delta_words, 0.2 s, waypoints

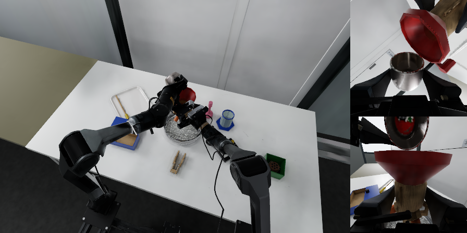R 34 745 581, -60 -1 80, 80 0 60, 64. L -4 609 596, 23 27 94, -68 73 -4, 73. Camera 928, 0 82 58, 100 1 0

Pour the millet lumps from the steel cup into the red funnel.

R close 12 L left 1 down 2 tipaway 0 close 11
